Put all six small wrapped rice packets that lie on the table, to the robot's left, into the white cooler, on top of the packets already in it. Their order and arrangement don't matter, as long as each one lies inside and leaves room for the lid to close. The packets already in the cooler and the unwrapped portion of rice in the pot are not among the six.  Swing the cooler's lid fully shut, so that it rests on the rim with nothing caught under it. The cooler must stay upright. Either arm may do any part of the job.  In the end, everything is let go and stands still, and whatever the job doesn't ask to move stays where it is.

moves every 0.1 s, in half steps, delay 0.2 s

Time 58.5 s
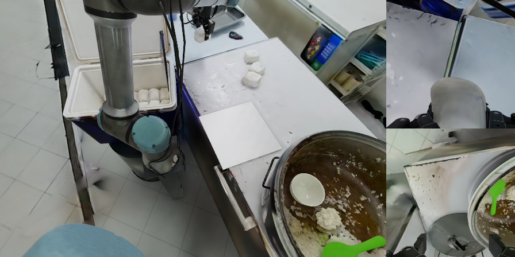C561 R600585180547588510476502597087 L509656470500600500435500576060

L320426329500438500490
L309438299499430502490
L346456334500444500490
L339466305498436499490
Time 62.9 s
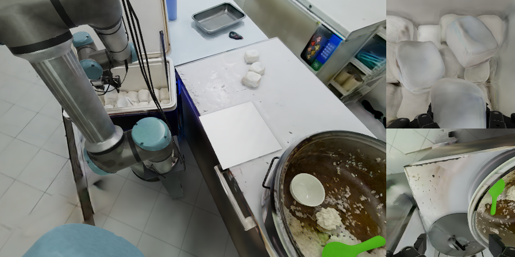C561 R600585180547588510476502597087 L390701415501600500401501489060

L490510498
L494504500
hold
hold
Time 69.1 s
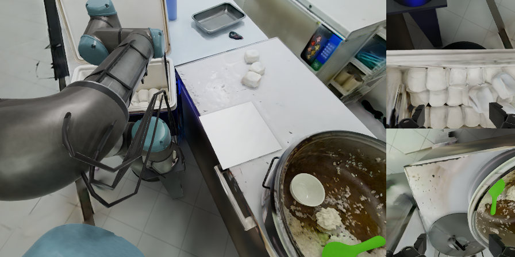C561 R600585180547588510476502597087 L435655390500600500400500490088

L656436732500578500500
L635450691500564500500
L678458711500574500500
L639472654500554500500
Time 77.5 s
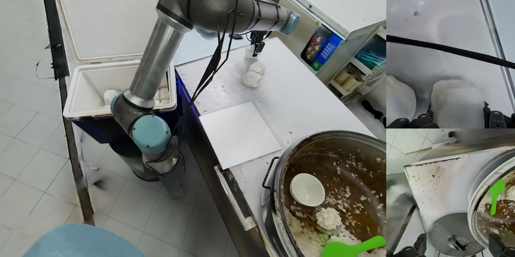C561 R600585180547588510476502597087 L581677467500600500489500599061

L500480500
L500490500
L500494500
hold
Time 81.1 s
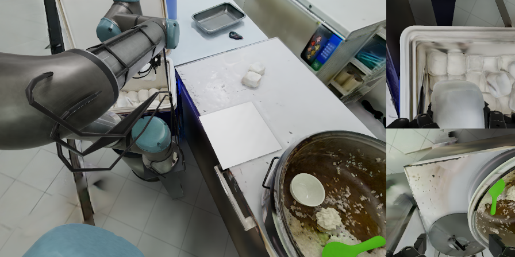C561 R600585180547588510476502597087 L449654402500600500401500486061

L494506489
L496506494
L499504497
L499504497
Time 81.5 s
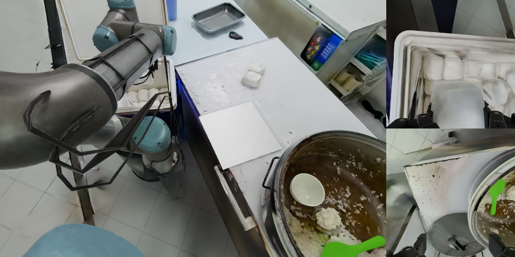C561 R600585180547588510476502597087 L447655398500600501402500481061

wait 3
L500504506
L491518522
L477540545
L459568567
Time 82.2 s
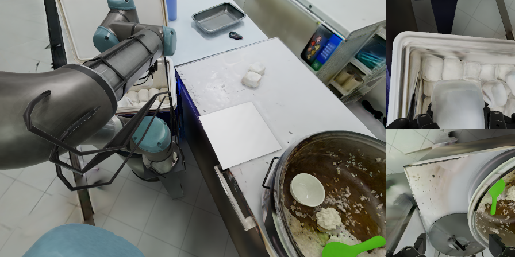C561 R600585180547588510476502597087 L447656398499600500402499480061

L440600587
L421628595
L404652594
L392670583
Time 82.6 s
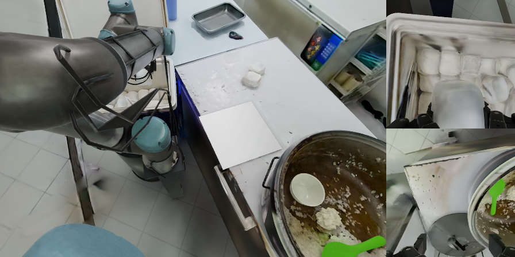C561 R600585180547588510476502597087 L443664405499600500402499480061

L386676565
L390670545
L403650529
L426616517
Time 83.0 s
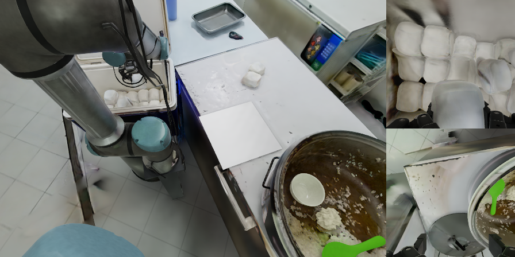C561 R600585180547588510476502597087 L431683415499600500402499480061

L451576508
L472544505
L486522503
L492510503
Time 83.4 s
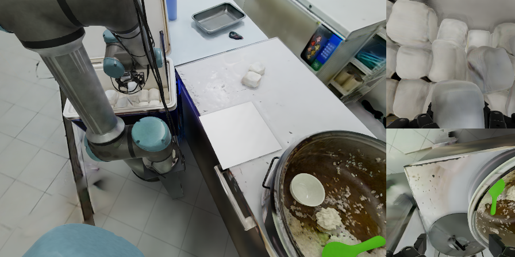C561 R600585180547588510476502597087 L421698418499600500402499480061

L497504503
L497500503
hold
hold
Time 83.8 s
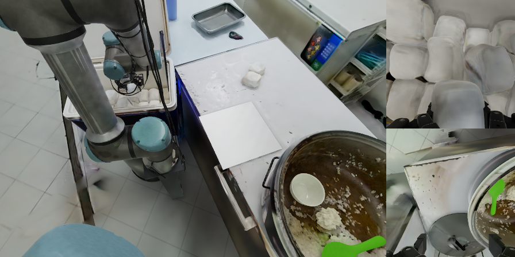C561 R600585180547588510476502597087 L420700418499600500402499481061

L499504502
L502508501
L502514501
L503516499
L501516498
L502516496
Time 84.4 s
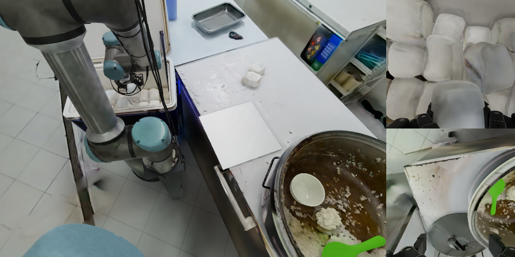C561 R600585180547588510476502597087 L419701418499600500402499481061

L502514496
L502512496498500499527
L502510496498500499527
L501508498498500499527
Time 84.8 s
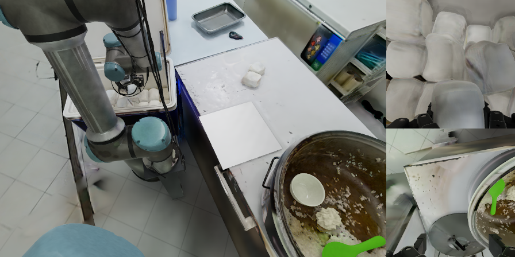C561 R600585180547588510476502597087 L419703418499600500402499481061

L501506498500500500527
L502494501500500500527
L503482499500500500513
L501482498
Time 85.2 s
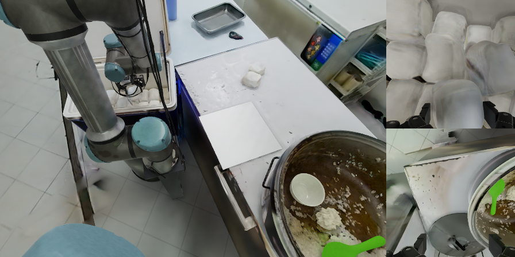C561 R600585180547588510476502597087 L419704418500600500402500481081

L503484499
L501490498
L503494499
L501496498
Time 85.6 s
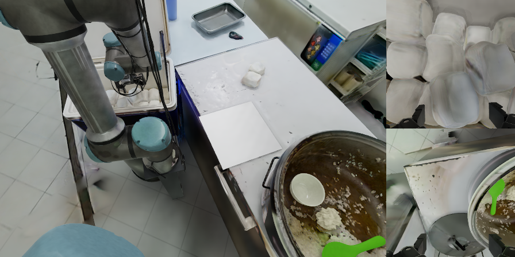C561 R600585180547588510476502597087 L419702418500600500402500481088

hold
hold
hold
hold
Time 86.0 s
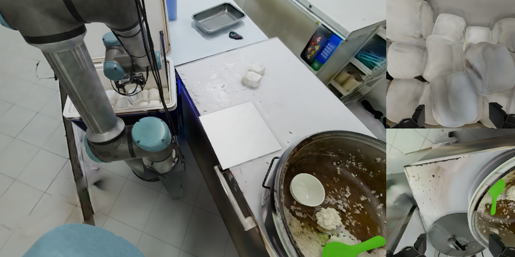C561 R600585180547588510476502597087 L419702418500600500402500481088

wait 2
L508490501
L526460505
L552416505
L579368498
L603326487
L618300467
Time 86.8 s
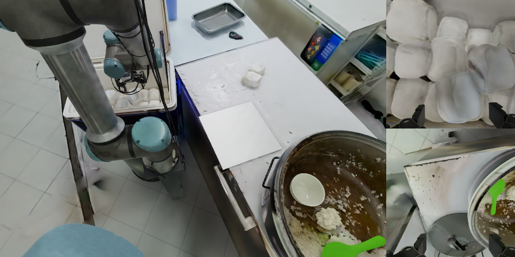C561 R600585180547588510476502597087 L422697418500600500402500481088

L621294444
L612306425
L594332420
L569374429
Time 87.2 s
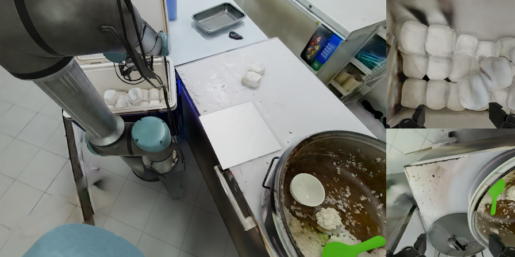C561 R600585180547588510476502597087 L436675415500600500402500481088

L543418449
L524452469
L511476483
L505488493
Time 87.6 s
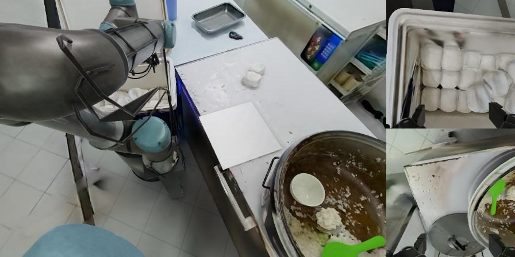C561 R600585180547588510476502597087 L445659407500600500402500481088

L503494499
hold
hold
hold
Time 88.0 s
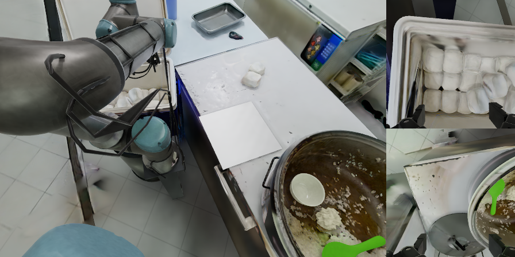C561 R600585180547588510476502597087 L446656405500600500402500481088

hold
L512498514500504500500
L545490549500514500500
L599482600500530500500
L674476655500550500500
L655480637500544500500
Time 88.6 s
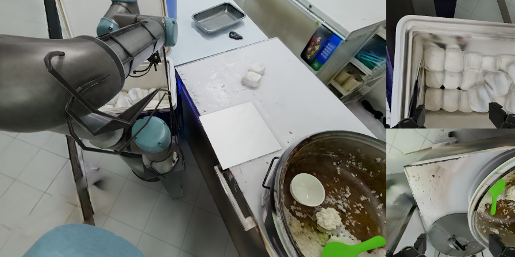C561 R600585180547588510476502597087 L448655408500600500402500482088

L724484663500558500500
L677492620500544500500
L758500640500560500500
L706504604500546500500
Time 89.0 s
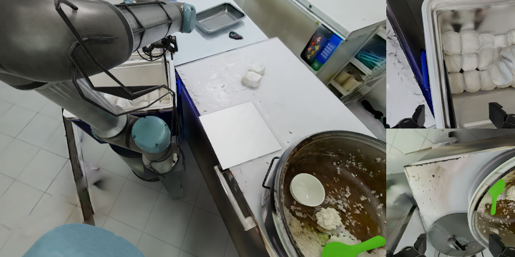C561 R600585180547588510476502597087 L468652425500600500400500502088

L794518612500562500500
L733518580500548500500
L818536575500562500500
L749532548500548500500
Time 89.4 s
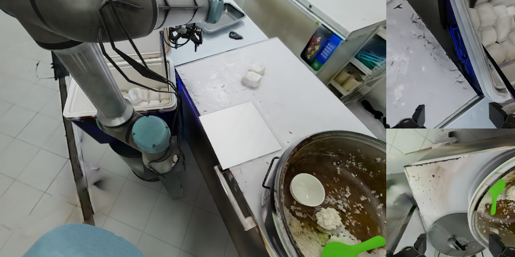C561 R600585180547588510476502597087 L496652440500600500403500524088

L821552530500560500500
L748544515500546500500
L802562492500554500500
L729550487500540500500
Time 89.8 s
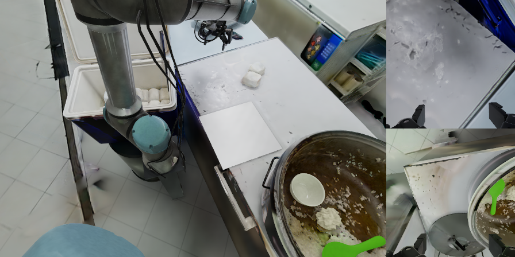C561 R600585180547588510476502597087 L530656447500600500411500545088

L759562466500546500500
L691548467500534500500
L699554455500536500500
L663548458500530500500
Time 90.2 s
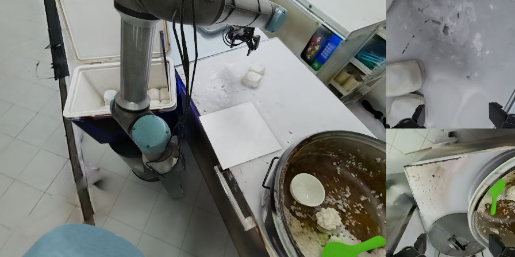C561 R600585180547588510476502597087 L561663446500600500421500562088

L618536467500522500500
L575524477500514500500
L540514487500508500500
L520508493
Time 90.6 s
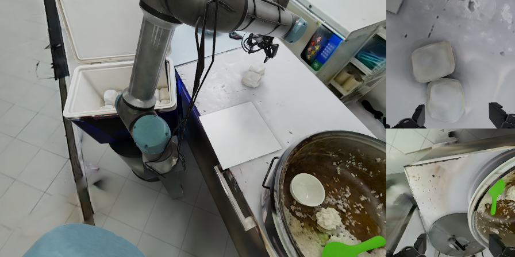C561 R600585180547588510476502597087 L581668441500600500430500571088

L510506498
L504504500
hold
hold
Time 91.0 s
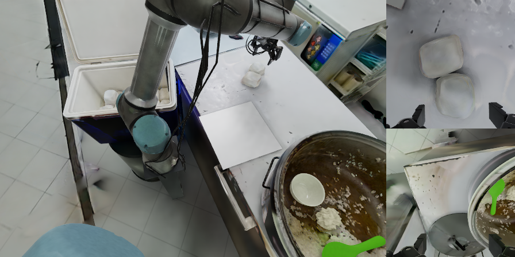C561 R600585180547588510476502597087 L585669440500600500432500573088

L496500500
L496498500
L496498500
L496498500
L497498501
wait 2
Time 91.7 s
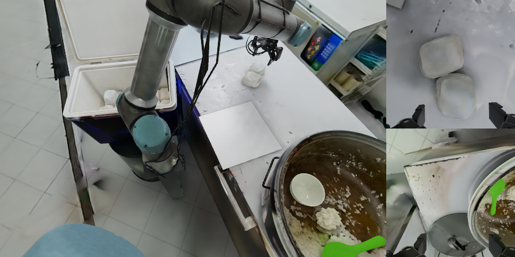C561 R600585180547588510476502597087 L585670440500600500432500573088

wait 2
L499518502
L498554506500502500500
L497572507
L498566506
L498548504
L499530502
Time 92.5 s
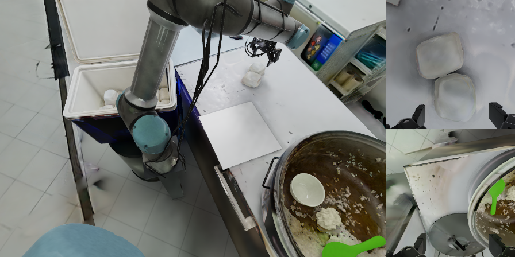C561 R600585180547588510476502597087 L585673441500600500432500573088

L500518500
L500510500
hold
hold
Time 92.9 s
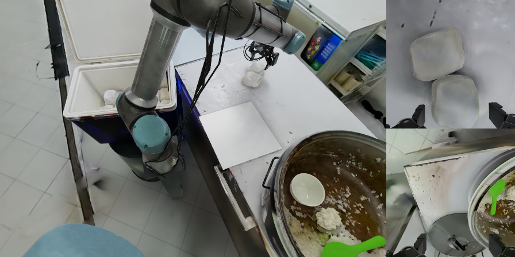C561 R600585180547588510476502597087 L585678441500600500432500573088

L500496500
L500494500
L500494500
L500494500
L500494500
L502494501
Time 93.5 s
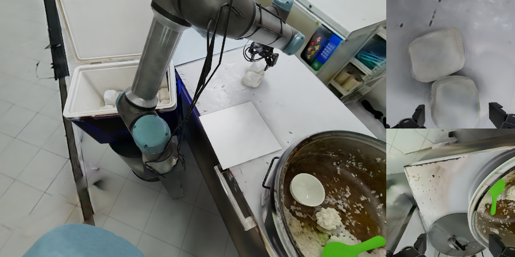C561 R600585180547588510476502597087 L584679441499600500432500574088

hold
hold
hold
hold
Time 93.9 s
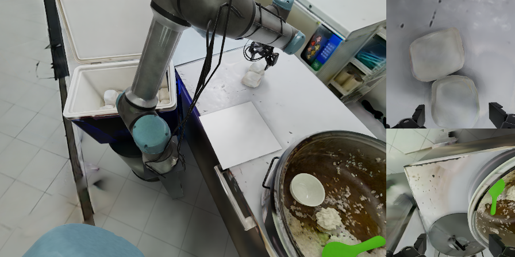C561 R600585180547588510476502597087 L584678441500600500432500574088

hold
L500514500
L500526500
L500538500
L496548498
L496552500
L496546500
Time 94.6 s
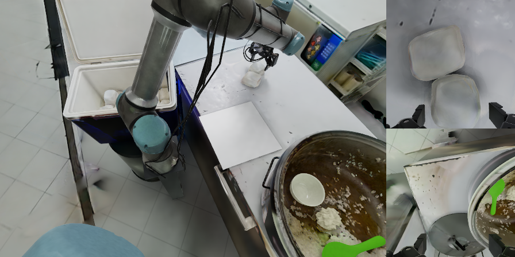C561 R600585180547588510476502597087 L585679441500600500432500573088

L496538500
L498530499
L498518499500502500460
L498510499500502500460
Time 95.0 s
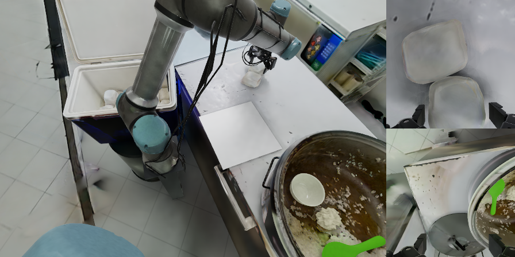C561 R600585180547588510476502597087 L585685441500600500432500573088

L498504499500502500460
L498500499
L498496499499500502460
L496494498499500502460
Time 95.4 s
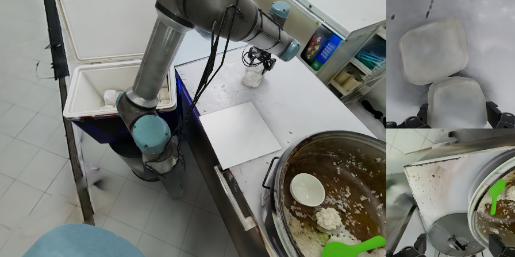C561 R600585180547588510476502597087 L585686441500600501432500574075

L496482498499500502460
L498472499500500500460
L500462500
L500456500
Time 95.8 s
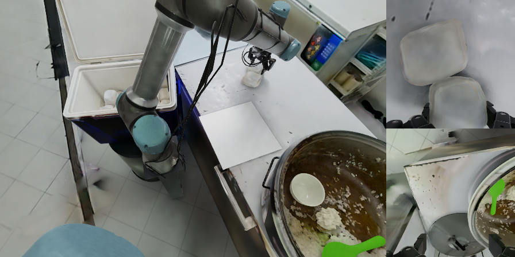C561 R600585180547588510476502597087 L584685441500600500433500574071

L500452500
L500450500
L500450500
L500450500
